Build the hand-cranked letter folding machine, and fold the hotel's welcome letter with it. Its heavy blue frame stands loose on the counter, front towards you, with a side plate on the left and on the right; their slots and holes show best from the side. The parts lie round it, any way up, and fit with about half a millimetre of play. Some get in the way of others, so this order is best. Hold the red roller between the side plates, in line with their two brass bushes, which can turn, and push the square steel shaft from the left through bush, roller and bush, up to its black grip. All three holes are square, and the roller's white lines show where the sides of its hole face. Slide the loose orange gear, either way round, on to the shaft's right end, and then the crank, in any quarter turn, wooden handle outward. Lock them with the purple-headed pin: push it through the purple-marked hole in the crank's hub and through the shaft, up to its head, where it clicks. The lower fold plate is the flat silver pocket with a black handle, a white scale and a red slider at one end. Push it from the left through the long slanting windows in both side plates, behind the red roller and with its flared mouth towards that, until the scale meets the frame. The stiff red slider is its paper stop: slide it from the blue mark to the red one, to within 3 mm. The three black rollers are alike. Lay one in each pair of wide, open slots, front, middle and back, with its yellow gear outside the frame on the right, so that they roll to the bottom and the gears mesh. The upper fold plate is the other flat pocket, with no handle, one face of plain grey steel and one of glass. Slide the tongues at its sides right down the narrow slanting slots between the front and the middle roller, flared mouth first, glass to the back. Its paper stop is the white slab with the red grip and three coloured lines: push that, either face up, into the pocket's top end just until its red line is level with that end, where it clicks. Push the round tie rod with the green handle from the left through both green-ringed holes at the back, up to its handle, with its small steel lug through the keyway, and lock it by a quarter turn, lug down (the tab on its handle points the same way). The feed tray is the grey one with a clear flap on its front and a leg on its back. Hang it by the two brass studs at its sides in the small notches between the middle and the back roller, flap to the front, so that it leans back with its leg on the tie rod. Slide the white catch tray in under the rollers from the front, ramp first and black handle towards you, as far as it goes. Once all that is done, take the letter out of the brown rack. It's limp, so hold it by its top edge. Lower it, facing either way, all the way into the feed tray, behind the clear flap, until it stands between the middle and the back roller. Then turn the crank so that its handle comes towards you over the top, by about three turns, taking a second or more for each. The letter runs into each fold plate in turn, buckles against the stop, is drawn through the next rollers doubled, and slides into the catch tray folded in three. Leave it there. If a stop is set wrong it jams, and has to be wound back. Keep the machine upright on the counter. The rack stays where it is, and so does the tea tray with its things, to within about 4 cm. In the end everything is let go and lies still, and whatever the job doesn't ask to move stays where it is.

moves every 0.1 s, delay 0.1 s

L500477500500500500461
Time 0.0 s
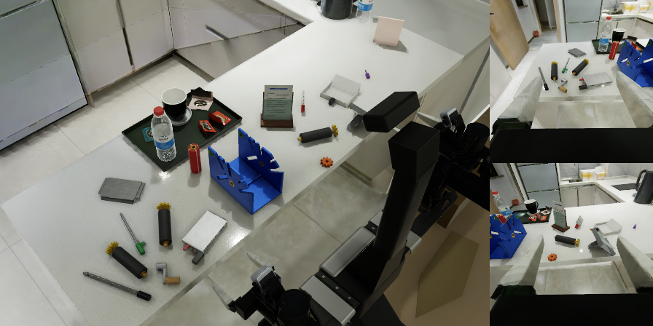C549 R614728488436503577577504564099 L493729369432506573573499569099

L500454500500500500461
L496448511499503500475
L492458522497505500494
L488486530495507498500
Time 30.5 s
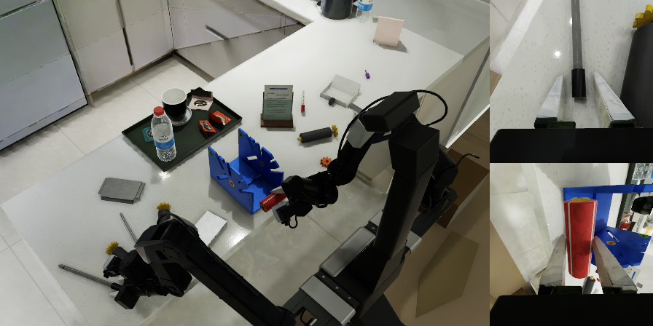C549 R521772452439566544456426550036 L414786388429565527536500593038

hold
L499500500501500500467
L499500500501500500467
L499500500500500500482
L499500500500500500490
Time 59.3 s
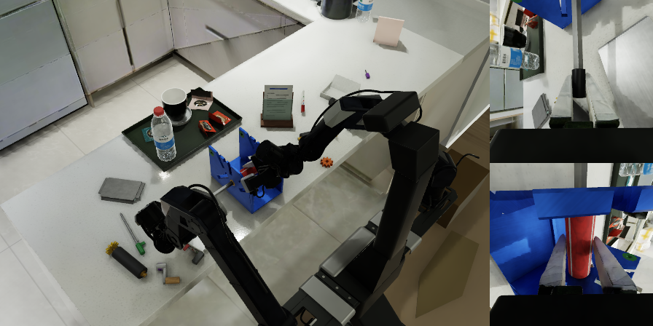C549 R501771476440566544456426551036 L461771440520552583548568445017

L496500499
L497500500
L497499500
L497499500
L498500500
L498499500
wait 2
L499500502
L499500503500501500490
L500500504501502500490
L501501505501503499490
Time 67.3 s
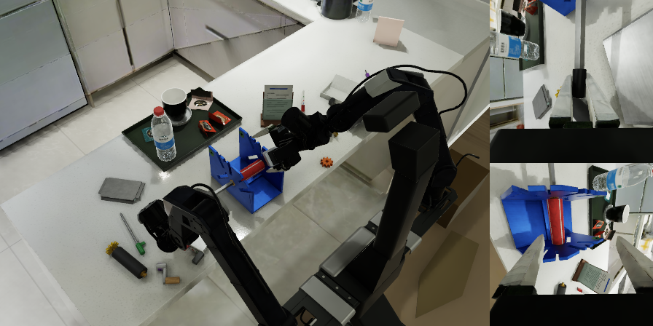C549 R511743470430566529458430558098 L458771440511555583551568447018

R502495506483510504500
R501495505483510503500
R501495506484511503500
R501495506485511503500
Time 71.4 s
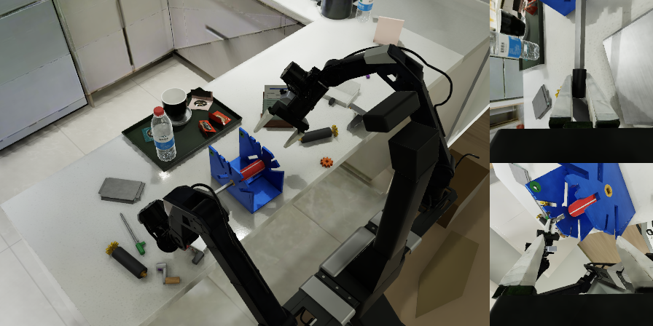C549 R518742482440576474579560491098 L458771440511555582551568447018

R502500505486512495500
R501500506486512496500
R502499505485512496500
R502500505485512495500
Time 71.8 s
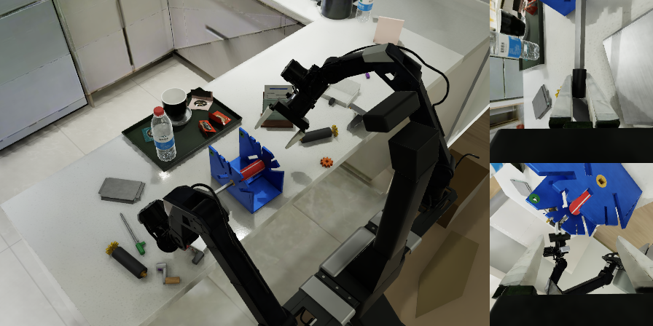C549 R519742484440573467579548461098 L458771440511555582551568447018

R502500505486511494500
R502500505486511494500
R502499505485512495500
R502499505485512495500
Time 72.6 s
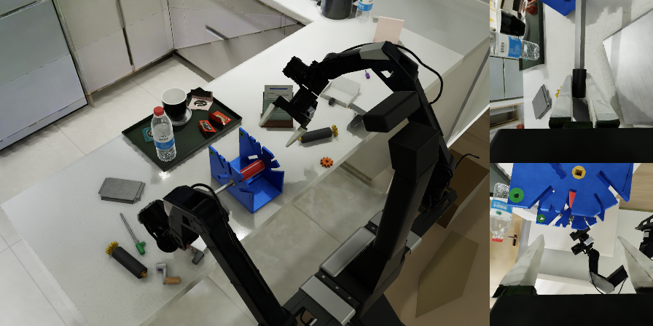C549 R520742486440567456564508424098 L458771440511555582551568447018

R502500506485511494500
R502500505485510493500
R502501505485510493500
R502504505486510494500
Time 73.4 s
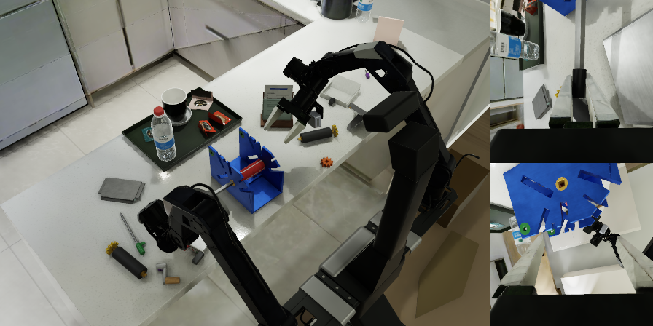C549 R522746489441561448549475416098 L458771440511555582551568447018

R500518501503495500500
R499512501502496500500
R500511500504495501500
R499512501504495501500
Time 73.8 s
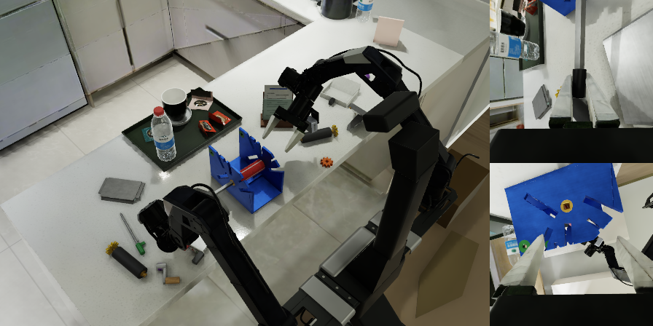C549 R522755489446565446557480420098 L458771440511555582551568447018

R500513500502496500500
R500511500501497500500
R500508500502497500500
R500507501502497500500
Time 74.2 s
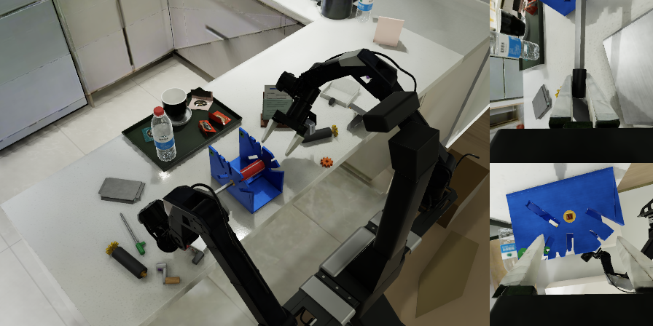C549 R522759489449566445560482422098 L458771440511555582551568447018

R499507501502497500500
R499507500502497500500
R500504500
hold
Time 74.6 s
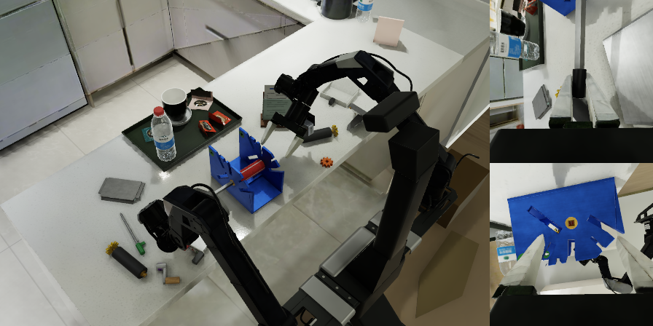C549 R522762489451567445563484424098 L458771440511555582551568447018

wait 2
L501500501
L502500501500500499490
L503500502
L504500503
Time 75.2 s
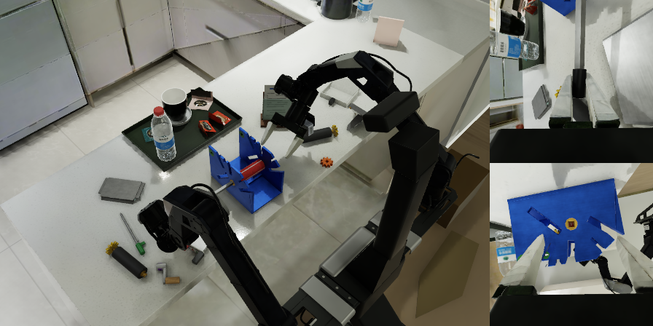C549 R522762489451567445564484424098 L458771440511555582551568447018

L505499504
L506499505501501500490
L508498508
L511499511
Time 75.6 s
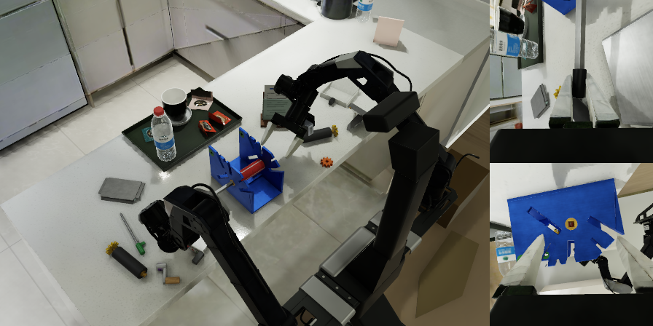C549 R522762489451567445564484425098 L459771440510556582552567448018

L514498512502503500490
L516497513502504499490
L519497513502504498490
L521497515502505499490
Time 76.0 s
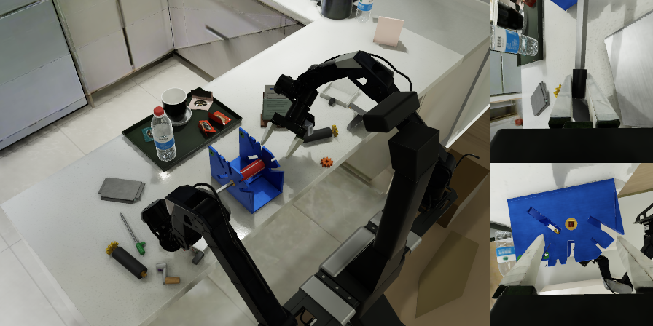C549 R522762489451567445564484425098 L458772440506557582554567449018

L523496516503506499490
L525496516503507498490
L525497515503508497490
L524497513503508497490
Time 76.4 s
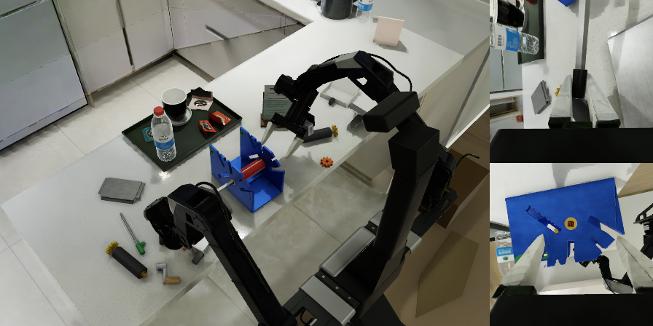C549 R522762489451567445564484425098 L458772442504557582554568450018

L523497512503508497490
L524497512503508497490
L524497512503508497490
L523497512503508497490
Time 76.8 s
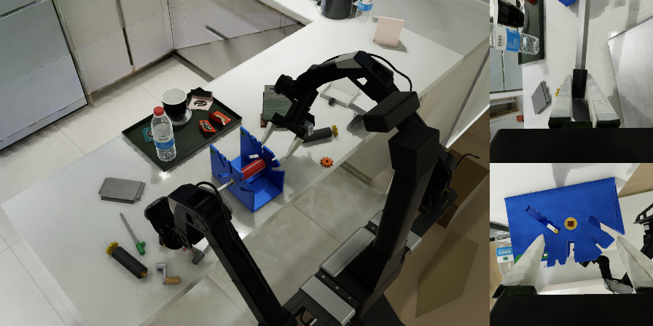C549 R522762489451567445564484425098 L458772442504557582553568450018

L523497512503508497490
L524497512503508497490
L524497512502508497490
L523497512502508497490
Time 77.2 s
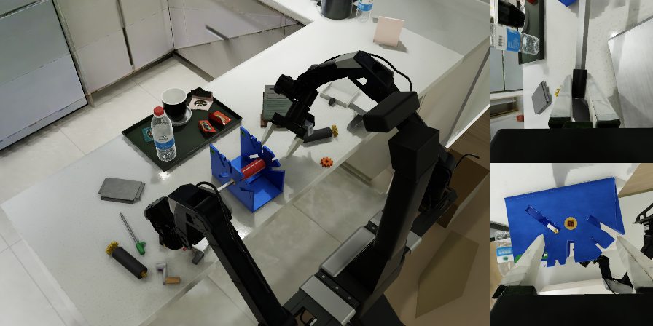C549 R522762489451567445564484425098 L458772442504557582553568450018

L523497512502508497490
L524497512503508497490
L524497512503508497490
L500500500500500500490
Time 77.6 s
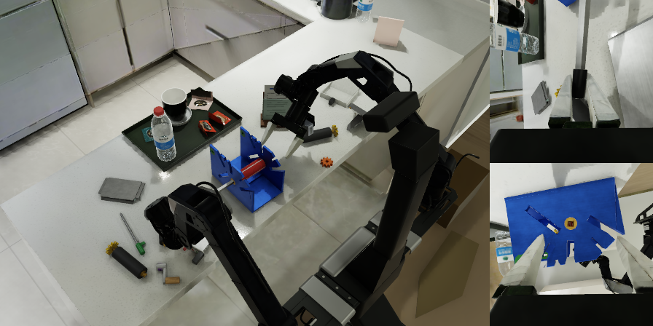C549 R522762489451567445564484425098 L458772442504557582554568450018

hold
L502500501
L503500502
L503500500499500499490
L502499497498500498490
L500499496498499498490
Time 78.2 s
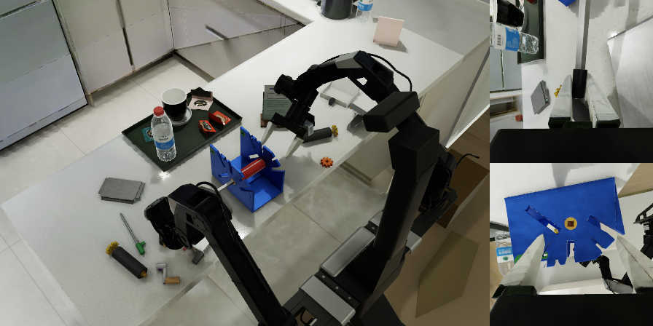C549 R522762489451567445564484425098 L458772441504558582554567450018

L499500495498499498490
L499500497
L498500498
L498501498
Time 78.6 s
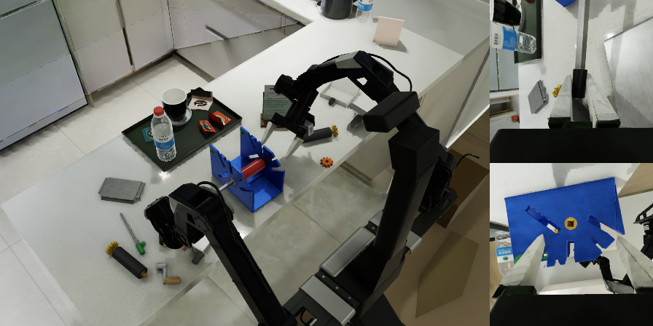C549 R522762489451567445564484425098 L459771441505559581556565449018

L498501498
L498501498
L497501498
L498500498
L498500499
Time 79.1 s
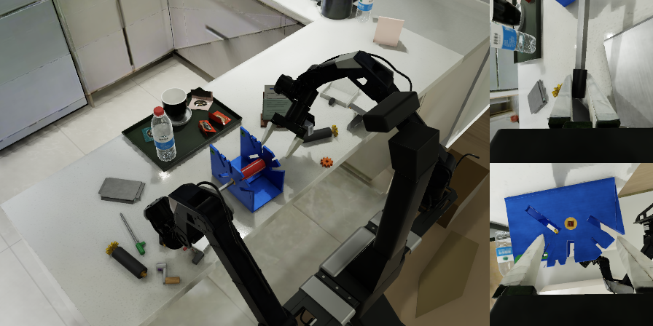C549 R522762489451567445564484425098 L459771440505559580556565449018

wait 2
L500500501
L501501502
L502501503500501500490
L503501504
L504501505501502500490
L506501506
L509501509
L512501511
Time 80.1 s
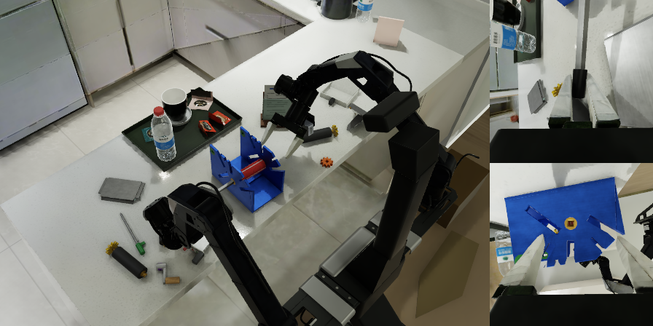C549 R522762489451567445564484425098 L458772441505559581556565449018

L514500512
L516499512501503499490
L518499513502504499490
L521498514502505498490
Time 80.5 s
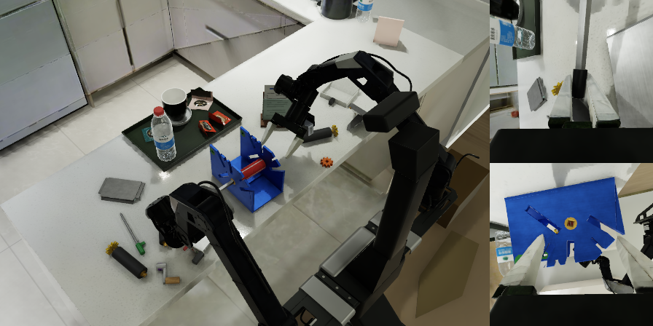C549 R522762489451567445564484425098 L458773441501560580557565450018

L523498515502505497490
L525497516502506497490
L525497516503507497490
L525496515503508497490
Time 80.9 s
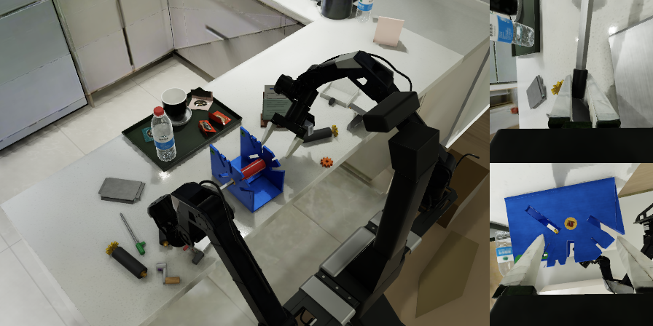C549 R522762489451567445564484425098 L457773442498561579558565451019

L525496515503508497490
L525496514503508497490
L526496514503508497490
L525496514503508497490
L525496514503508497490
L526496514503508497490
L526496514503508497490
L526496514503508497490
L525496514503508497490
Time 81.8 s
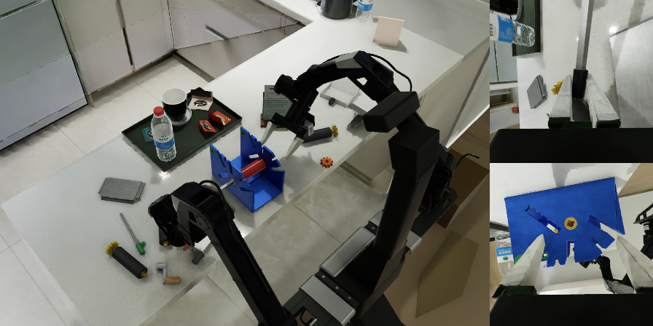C549 R522762489451567445564484425098 L457773442498561579558565451019

L526496514503508497490
L526496514503508497490
L500500500500500500490
hold
L503499502
L504499502
L504500502
L503498500499500500490
L503498498498500500490
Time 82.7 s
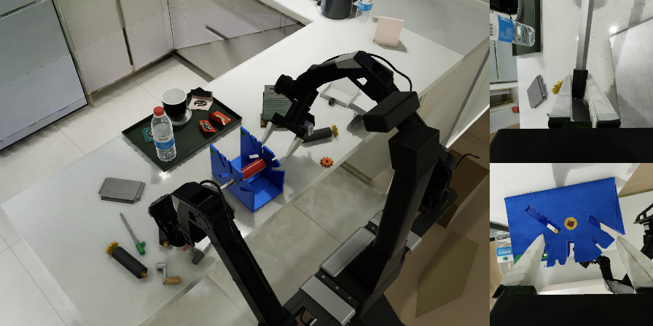C549 R522762489451567445564484425098 L457773442498562579558565451019

L504497498497499499490
L503497497497499499490
L502498498
hold
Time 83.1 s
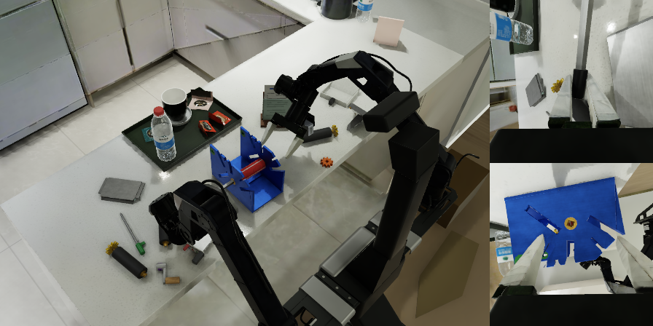C549 R522762489451567445564484425098 L458772441497564577559563450019

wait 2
L504500503
L507500505
L510500507
L513499509
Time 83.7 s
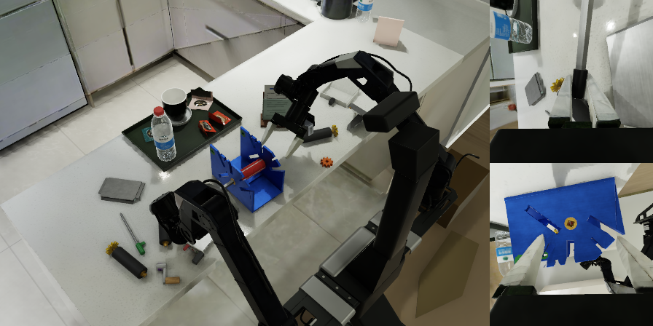C549 R522762489451567445564484425098 L458772441496565576559563450019

L515498511
L517497512502504499490
L518497513503505499490
L520497514503505498490
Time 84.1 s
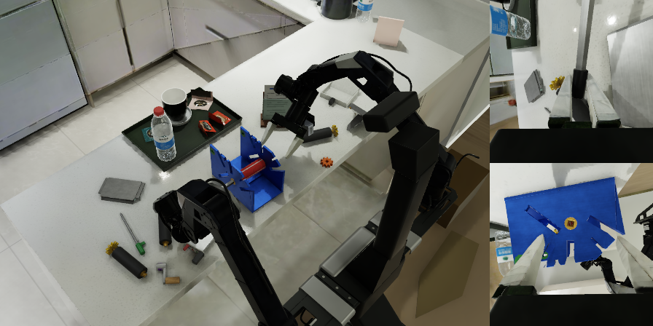C549 R522762489451567445564484425098 L458773441492566575560563451019

L523496516503506498490
L525496517504507497490
L525496517504507497490
L524496516504508497490
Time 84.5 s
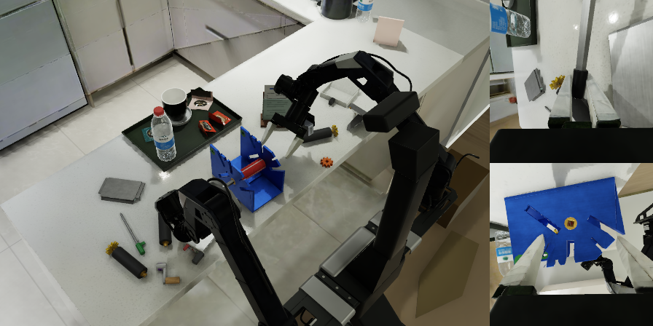C549 R522762489451567445564484425098 L458773441490566574560563451019

L524495515504508497490
L524496515504508497490
L524496515504508497490
L524496515504508497490
L524496515504508497490
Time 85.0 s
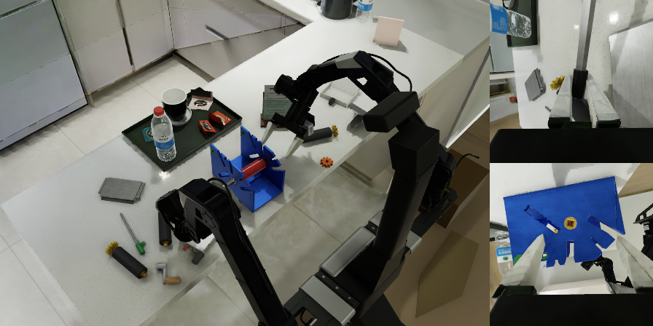C549 R522762489451567445564484425098 L458773441490566574560564452019

L524496515504508496490
L524496515504508496490
L524496515503508496490
L524496515504508497490
L524496515504508497490
